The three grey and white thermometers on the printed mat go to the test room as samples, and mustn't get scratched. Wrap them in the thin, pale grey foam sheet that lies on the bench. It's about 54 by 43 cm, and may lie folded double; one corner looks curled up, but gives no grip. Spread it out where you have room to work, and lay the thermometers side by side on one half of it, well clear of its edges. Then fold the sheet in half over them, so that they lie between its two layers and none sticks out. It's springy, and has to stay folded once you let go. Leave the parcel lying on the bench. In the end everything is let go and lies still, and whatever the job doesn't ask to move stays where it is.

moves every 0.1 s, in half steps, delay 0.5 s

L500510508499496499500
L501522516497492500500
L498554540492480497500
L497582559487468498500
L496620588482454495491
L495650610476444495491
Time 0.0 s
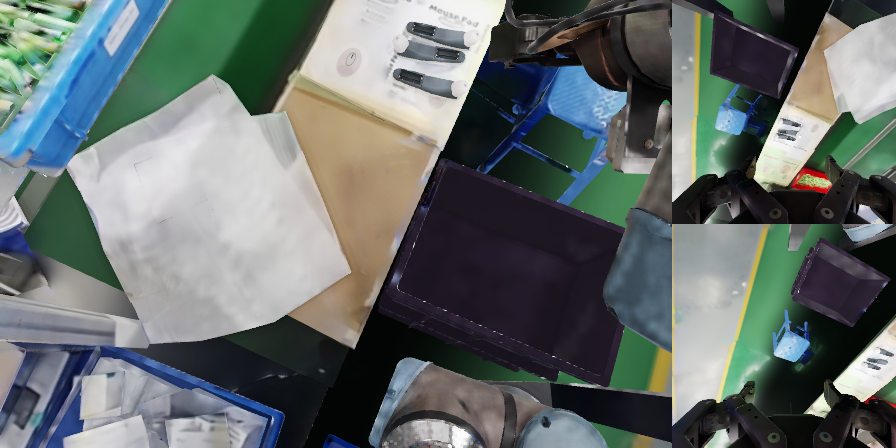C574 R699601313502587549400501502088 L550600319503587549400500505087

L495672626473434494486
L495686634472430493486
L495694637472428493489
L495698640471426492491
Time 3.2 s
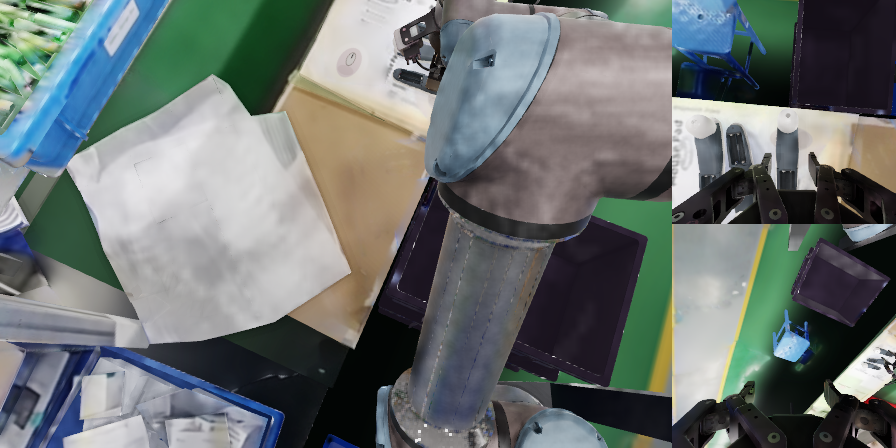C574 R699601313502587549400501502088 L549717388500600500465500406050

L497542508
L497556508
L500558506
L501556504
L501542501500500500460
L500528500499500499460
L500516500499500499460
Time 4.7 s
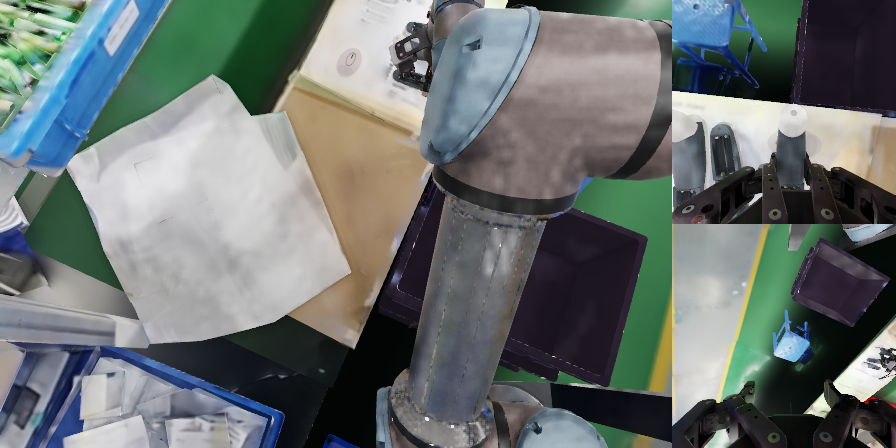C574 R699601313502587549400501502088 L548728389500600500467500406033

L500392500
L459374494501484501490
L420370483501466501490
L368404474501446501490
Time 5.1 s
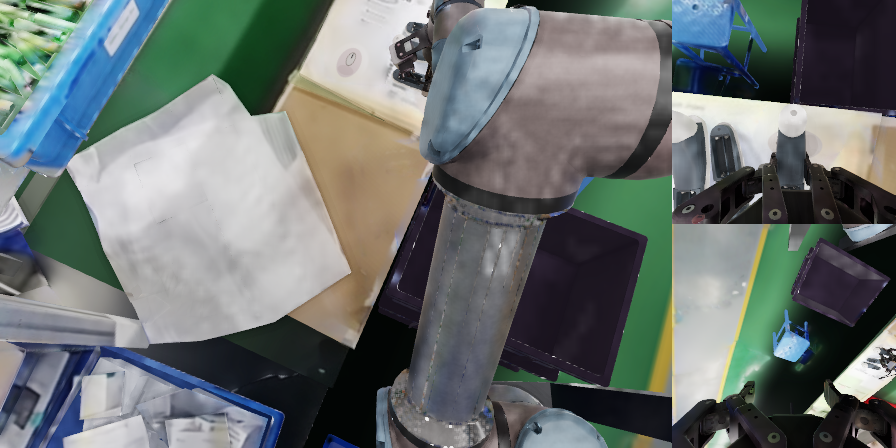C574 R699601313502587549400501502088 L548728389500600500466500406033

L328436465501430501490
L302466458500418500490
L287488453500412500490
L281498450500410500490
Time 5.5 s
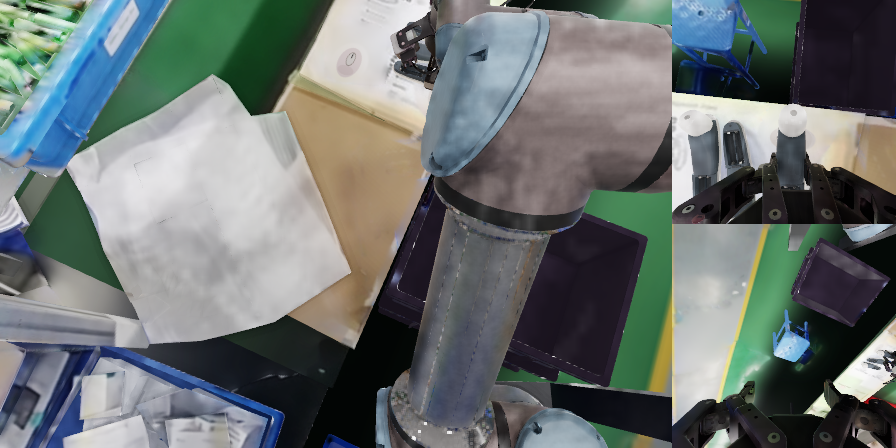C574 R699601313502587549400501502088 L547718389500600499468500405033

L279502450501408499490
L277506451501408499490
L276508450500408500490
L276508450500408500490
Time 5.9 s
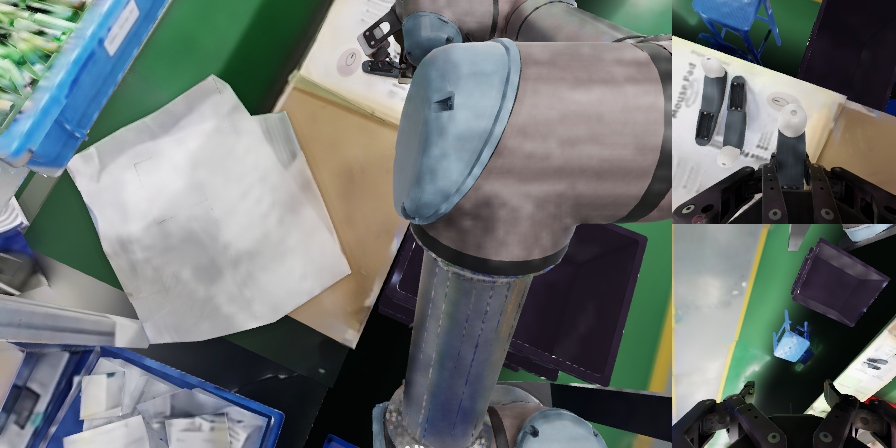C574 R699601313502587549400501502088 L528709386500600500493500400033

L276508450500408500490
L276510450500408500490
L276510450500408500490
L274510448500408500490
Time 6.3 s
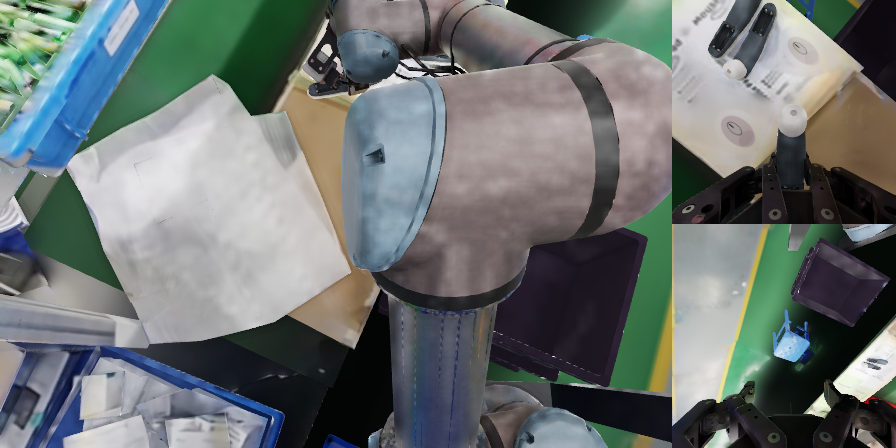C574 R699601313502587549400501502088 L502710380500600500531500405033

L274510448500406500490
L284518450500408500490
L291528452500408500490
L340558461500432500490
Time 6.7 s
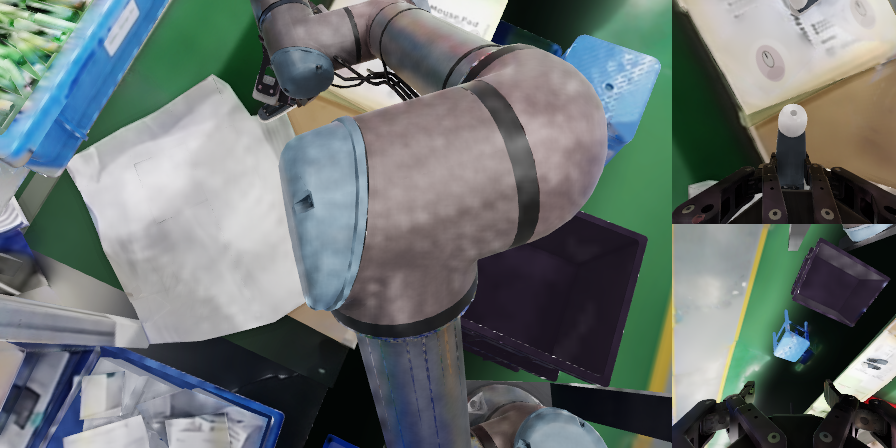C574 R699601313502587549400501502088 L475711374500600500564500423033

L385588472500454500490
L430594483500474500490
L462590491500486500490
L480572496500494500490
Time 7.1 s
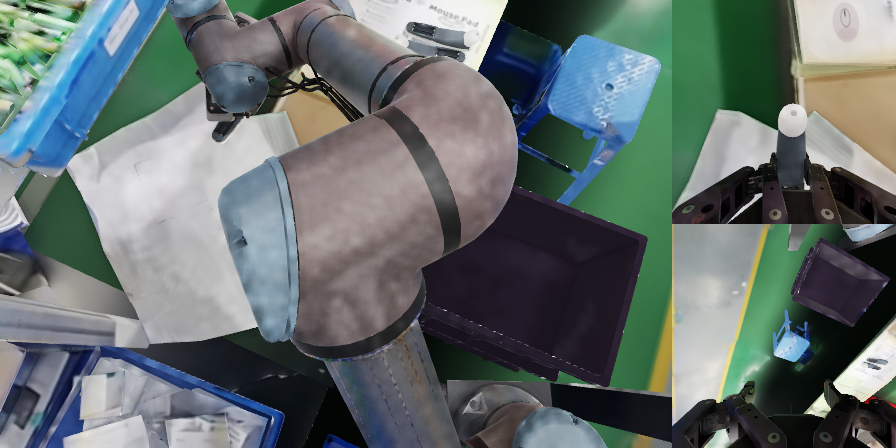C574 R699601313502587549400501502088 L448713369500600500588500453033

L490556498
L496538498500498500514
L497524500500498500512
L499512499500498500512
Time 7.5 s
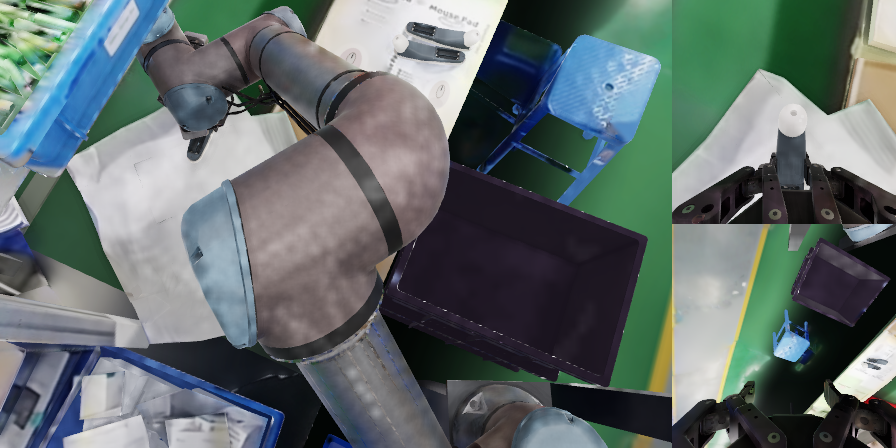C574 R699601313502587549400501502088 L433721365500600500597500474033

L500506500500498500512
L499504499500500500511
hold
hold
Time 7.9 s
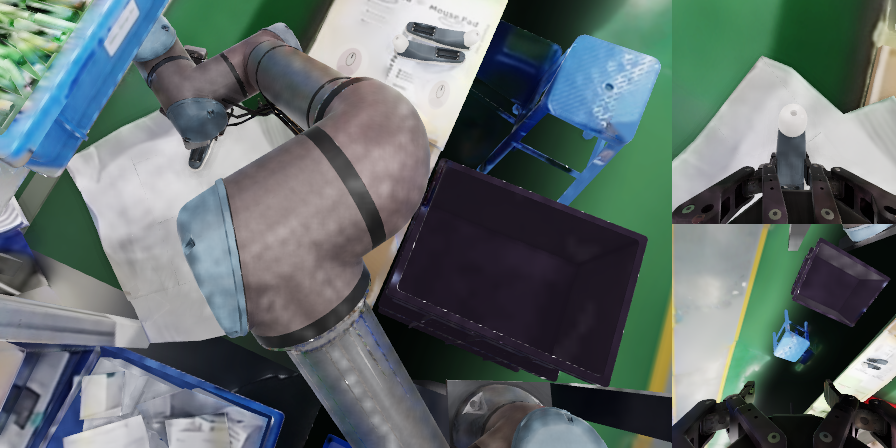C574 R699601313502587549400501502088 L431729364500600500597500476033

hold
hold
L500486500
L500474500
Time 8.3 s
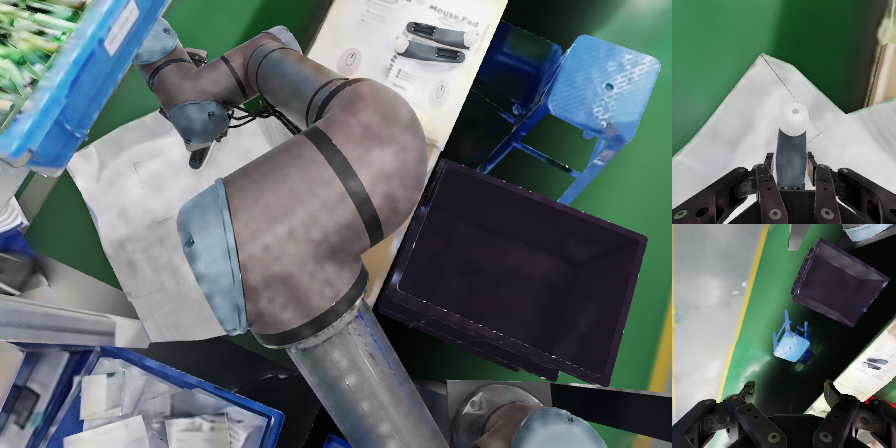C574 R699601313502587549400501502088 L431730364500600500597500476045

L503436500
L501396501
L543388520501516501500
L583390538501534501500
L630418560501554501500
L665446571500568500500
L684466581500578500500
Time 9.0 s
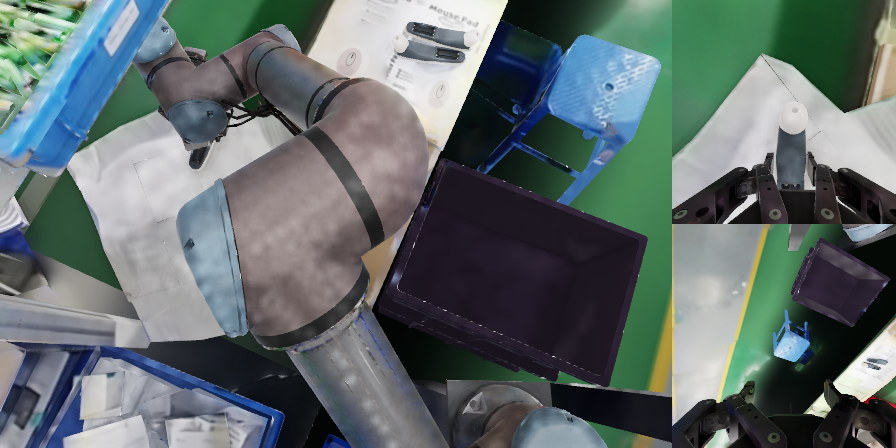C574 R699601313502587549400501502088 L431728364501600500597499476045

L696480584500582500500
L701486587500586500500
L704490587500586500500
L705490589501586501500
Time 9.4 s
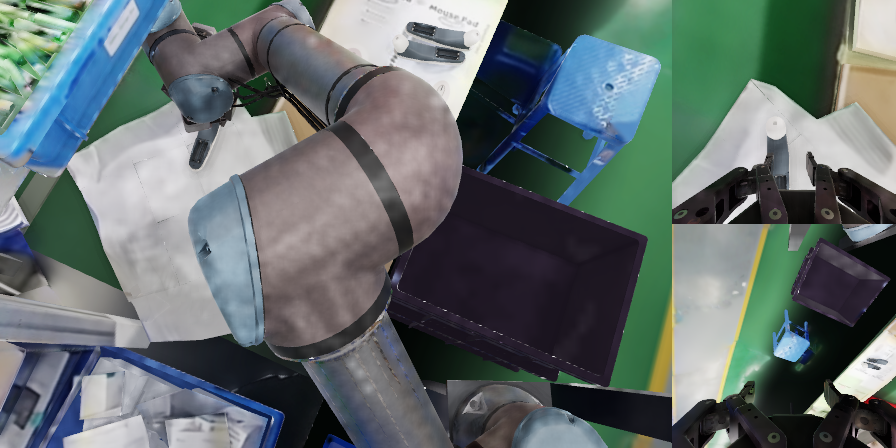C574 R699601313502587549400501502088 L439716368500600500594500465045

L707492588501586501500
L707492588501586501500
L707492588500586500500
L705492589500588500500
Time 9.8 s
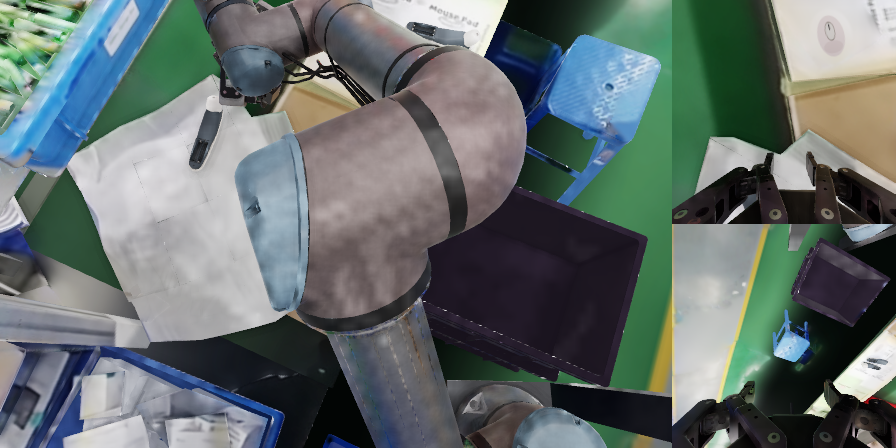C574 R699601313502587549400501502088 L461713378500600500577500436045

L705492589500588500500
L707492590500588500500
L707496588500586500500
L693500581500582500500
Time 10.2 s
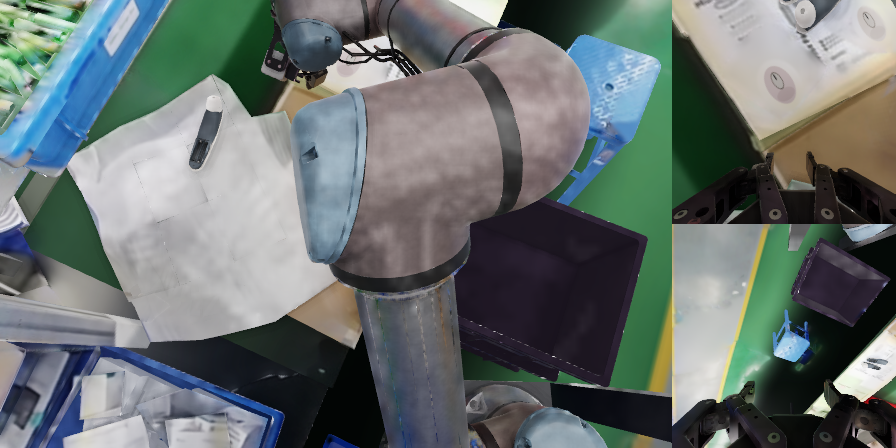C574 R699601313502587549400501502088 L486713389500600500550500413045

L679502575500580500500
L636514557500558500500
L599524540500540500500
L561522526500522500500
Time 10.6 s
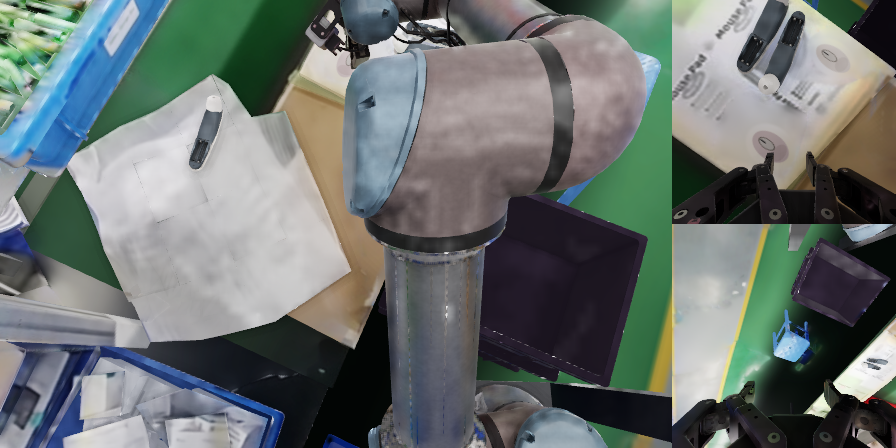C574 R699601313502587549400501502088 L510712399500600500515500401045

L535516514500512500500
L518510508
L511504503
L507502502
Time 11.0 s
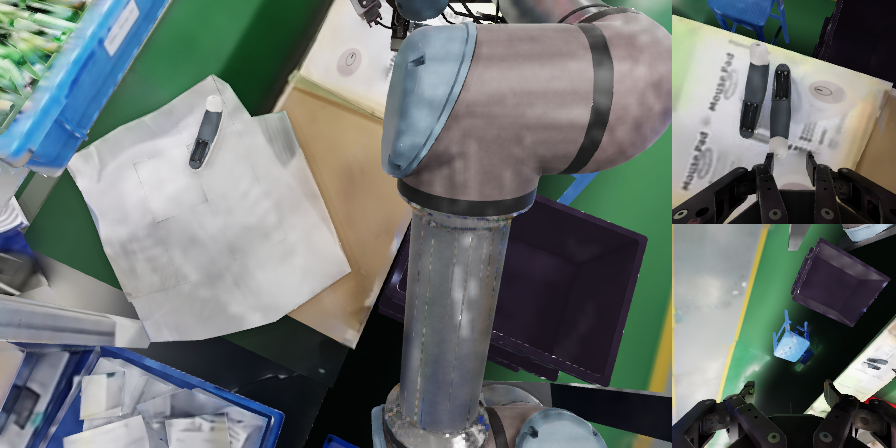C574 R699601313502587549400501502088 L531712409500600500484500401045

L504500502
hold
hold
hold
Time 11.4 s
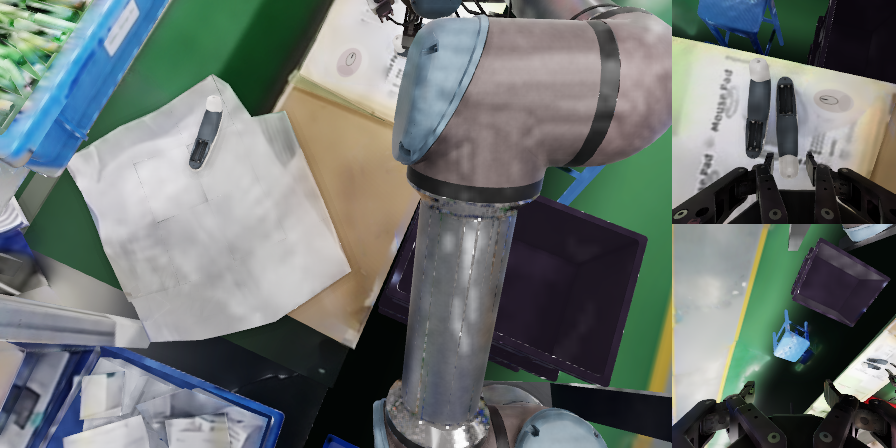C574 R699601313502587549400501502088 L536715411500600500477500403045

hold
hold
L509504498500496500500
L519510497500492500500
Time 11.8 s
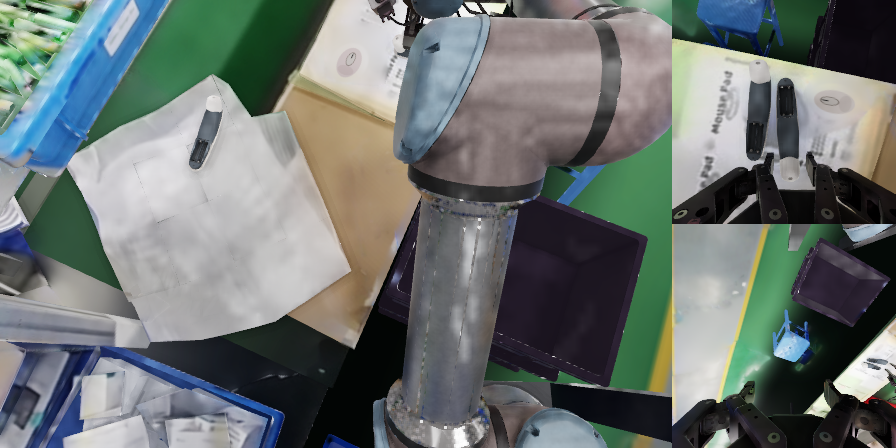C574 R699601313502587549400501502088 L537715411500600500476500403045

L521528497500492500500
L520546495500492500500
L516560496
L510568496
L506566497
L503560497
L500544497500500500460
L500530497500500500460
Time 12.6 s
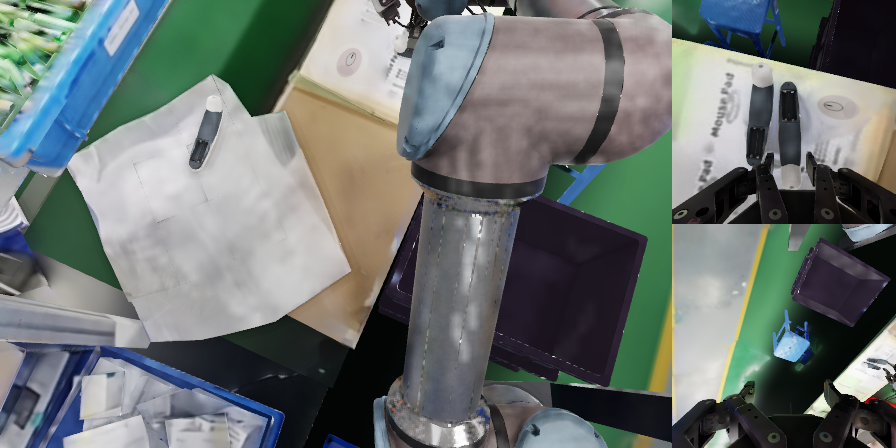C574 R699601313502587549400501502088 L539717411500600500479500402045

L499518499500500500460
L499512499
L499506499499500501466
L499506499499500501467
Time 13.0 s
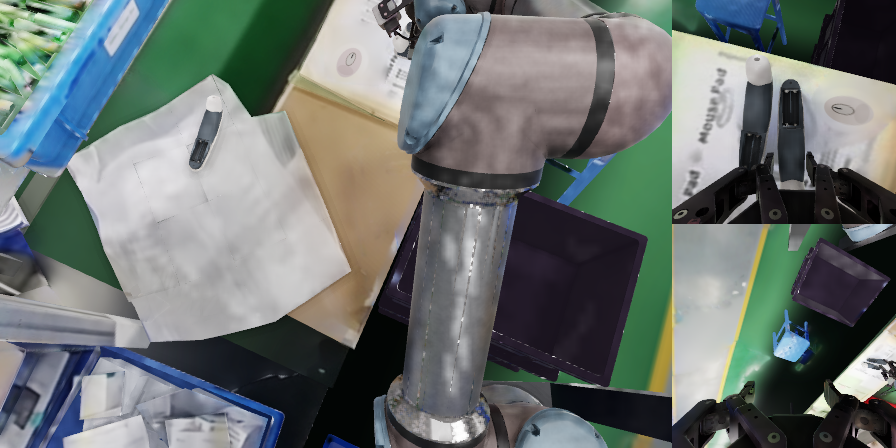C574 R699601313502587549400501502088 L540725411500600500480500402045

L499504499499500501467
hold
hold
hold
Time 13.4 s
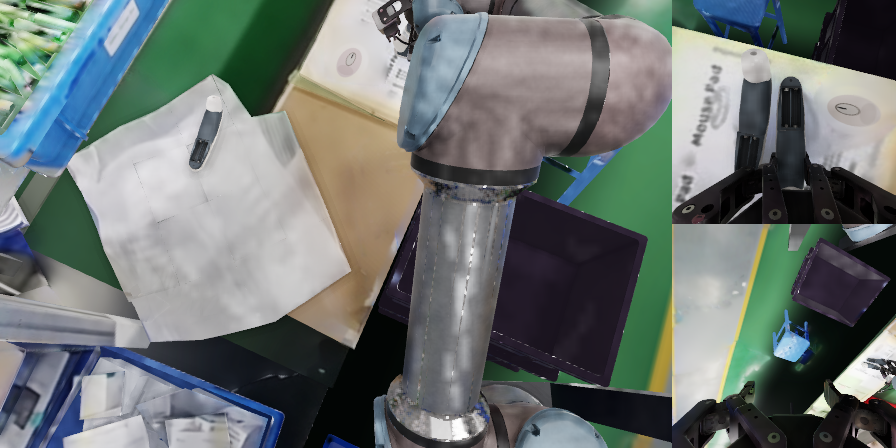C574 R699601313502587549400501502088 L540727411500600500480500402033

L499488499
L499474499
L499434499
L499394499
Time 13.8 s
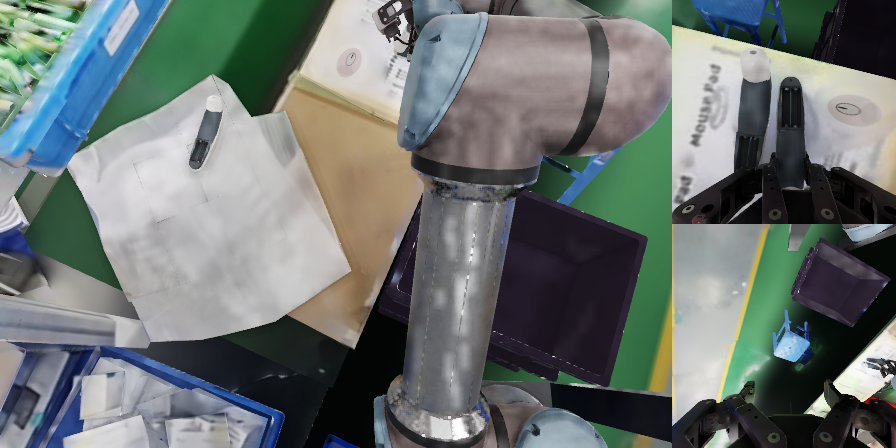C574 R699601313502587549400501502088 L540728411500600500480500402033

L461374487501514499490
L423368472501528499490
L373400453501546499490
L336436436501560499490
L312466425500568500490
L299484418500574500490
L292494417500576500490
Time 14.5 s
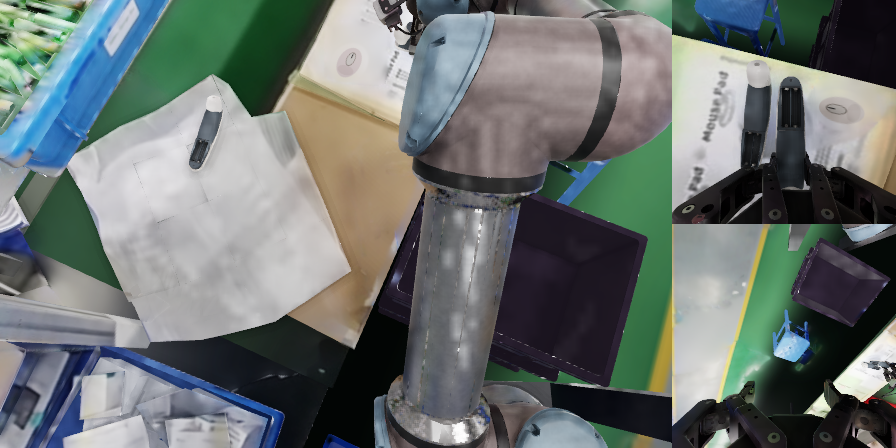C574 R699601313502587549400501502088 L539718410500600499478499402033

L287498415500578500490
L285502415500578500490
L285502415503580500490
L285502415503580500490
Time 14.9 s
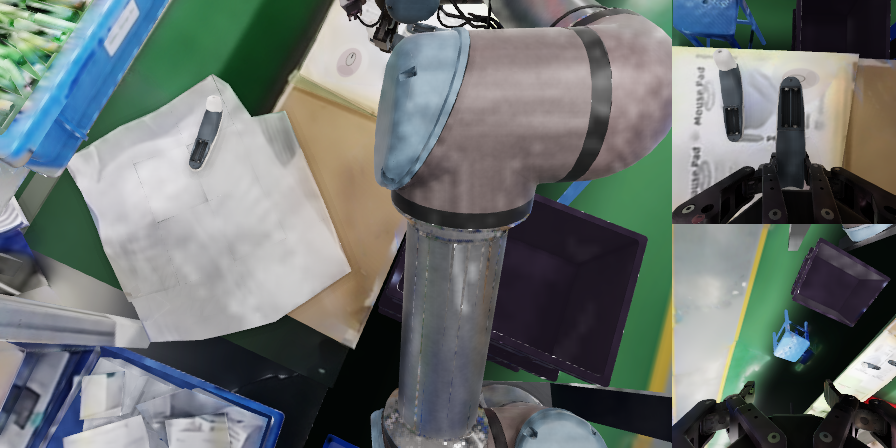C574 R699601313502587549400501502088 L522710403500600499457500410033

L283504413503580500490
L285506412500578500490
L283508413500578500490
L285508412500578500490
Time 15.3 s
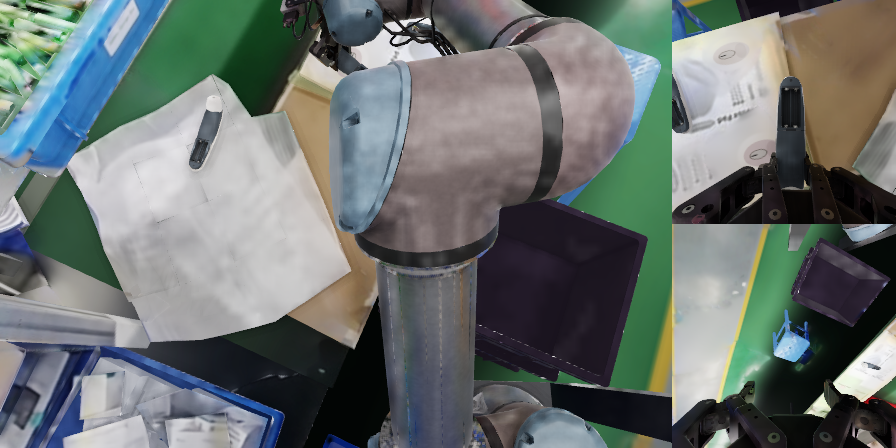C574 R699601313502587549400501502088 L497710394500600499430499428033

L285508412500580500490
L285508412500580500490
L285508412500580500490
L293516415500578500490
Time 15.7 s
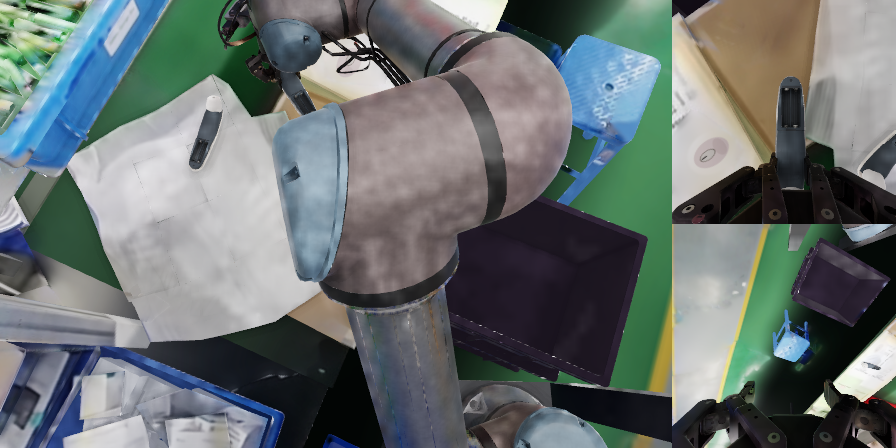C574 R699601313502587549400501502088 L471711384500600500411500455033

L300526417500578500490
L344558436500558500490
L388588454500540500490
L432592470500522500490
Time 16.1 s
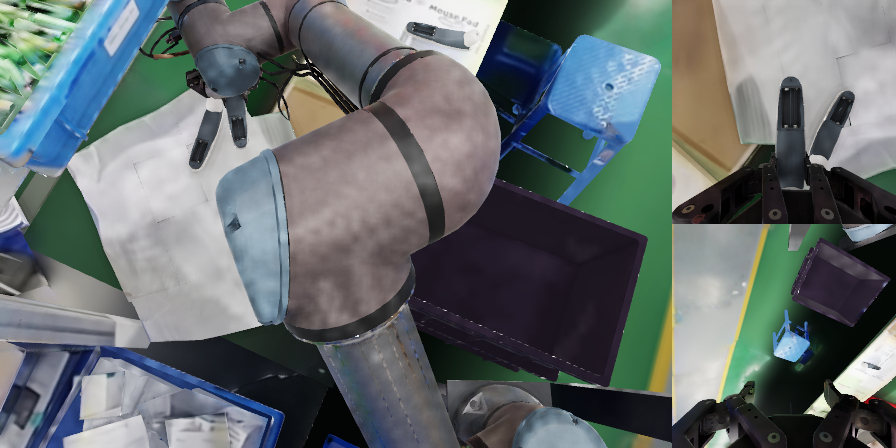C574 R699601313502587549400501502088 L445712373500600500401500487033

L461590484500510500490
L481572491
L490556495
L494538497501500501514
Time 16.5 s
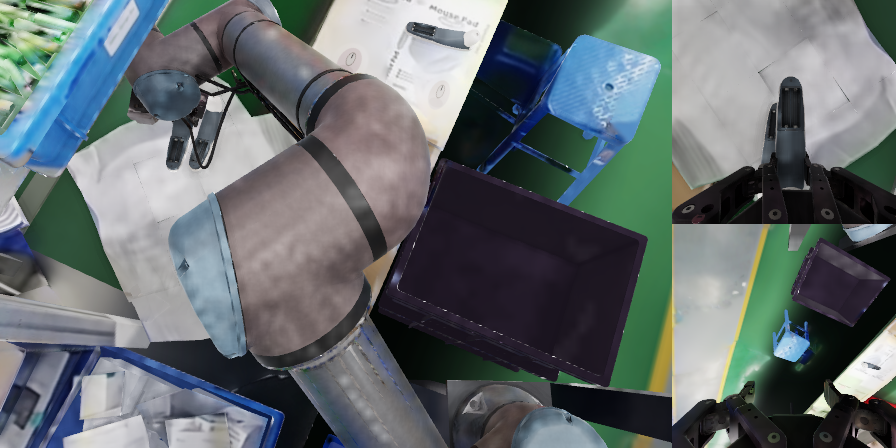C574 R699601313502587549400501502088 L422715364500600500402500517033

L496524498501500501512
L496514498501500501512
L497510497499500501512
L499506496499500501511
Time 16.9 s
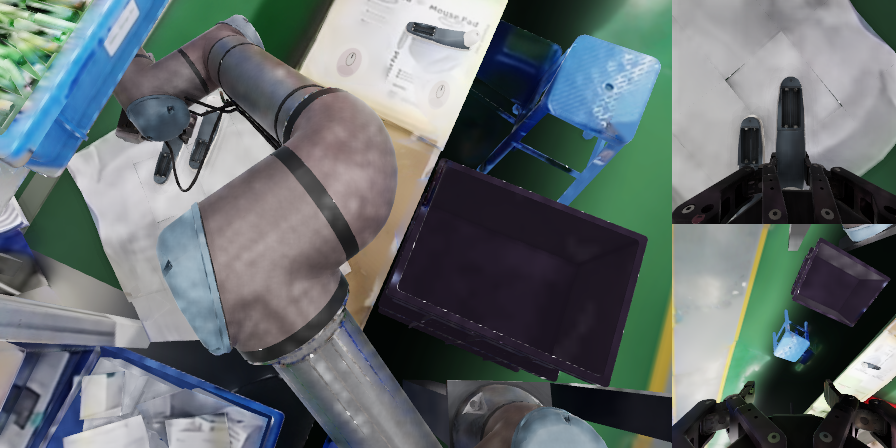C574 R699601313502587549400501502088 L416726362501600500403501524033

hold
hold
hold
hold
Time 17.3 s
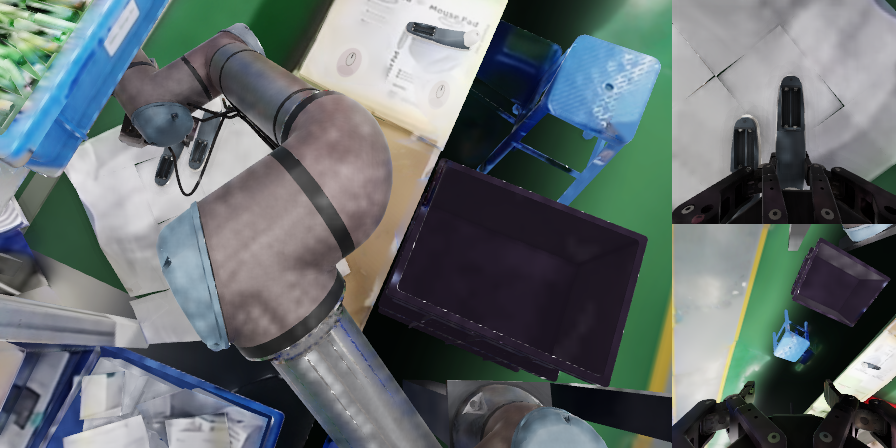C574 R699601313502587549400501502088 L416729362500600500403500524039

L501484501
L501470501
L503426503
L504386504
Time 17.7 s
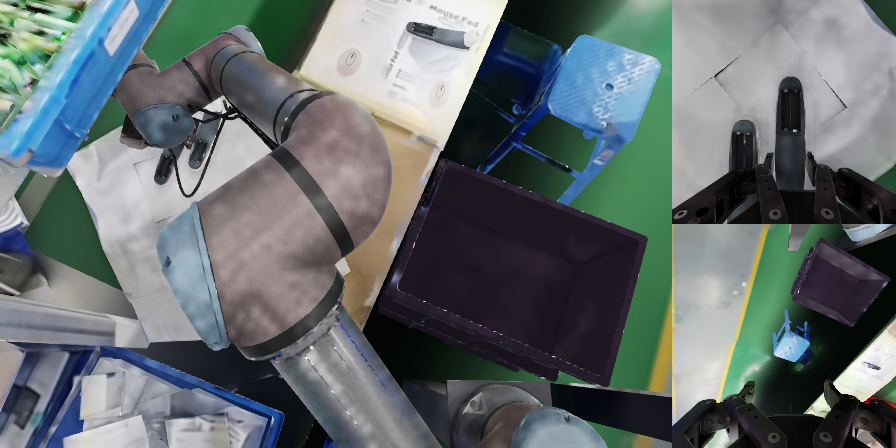C574 R699601313502587549400501502088 L416730361499600500403500524045

L554386524501484499500
L600396544501470499500
L650426564501454499500
L683454577501444499500
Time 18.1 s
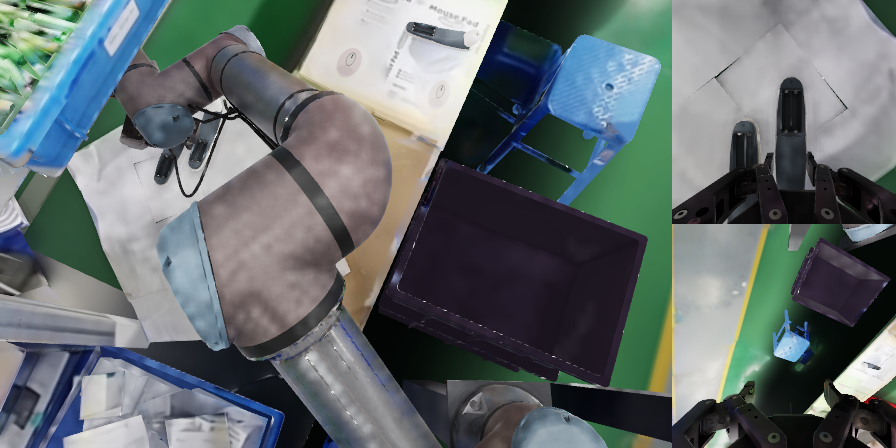C574 R699601313502587549400501502088 L416729361500600499403500524045

L703472583500438500500
L712482588500436500500
L717488589500436500500
L718490588500434500500
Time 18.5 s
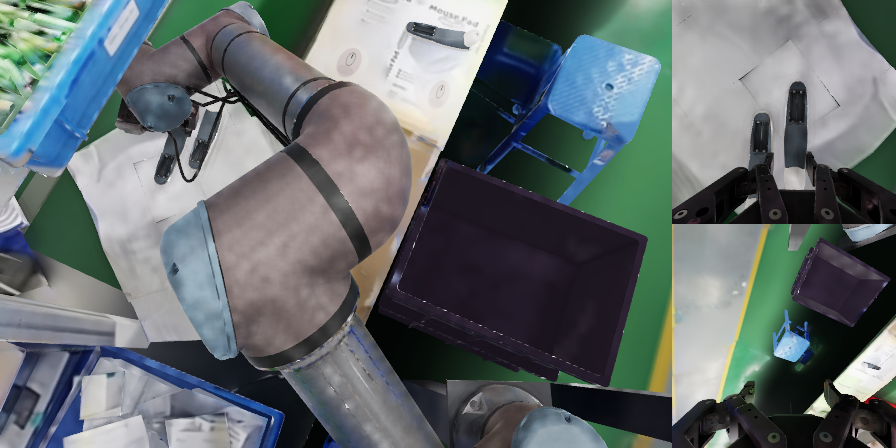C574 R699601313502587549400501502088 L421717363500600500402500519045

L719490590501434501500
L719492590501434501500
L719492590503434500500
L719492590503434500500
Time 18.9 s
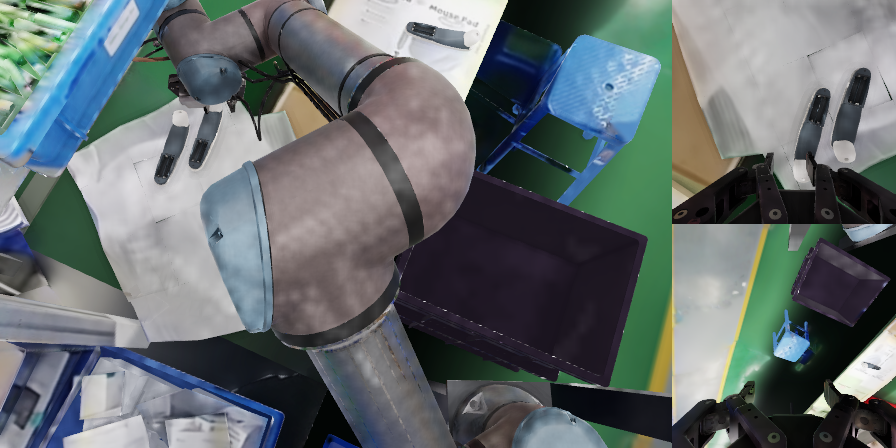C574 R699601313502587549400501502088 L444714373500600499400500495045

L719492590501434499500
L721492588501434499500
L721492588501434499500
L721492588500434500500
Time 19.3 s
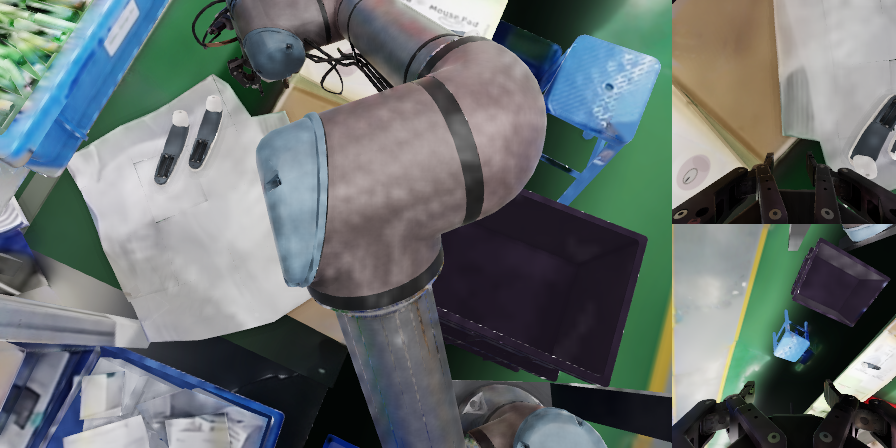C574 R699601313502587549400501502088 L470713384500600499405499468045

L721492591500434500500
L722496590500434500500
L722498590500434500505
L722498590500434500505
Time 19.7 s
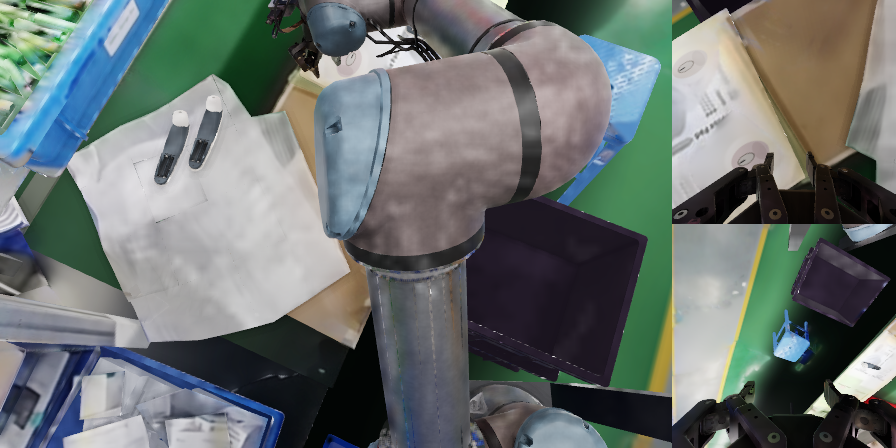C574 R699601313502587549400501502088 L496713394500600500418500443045

L708504583500438500505
L695512577500440500505
L646524556500456500500
L601536540501470499500
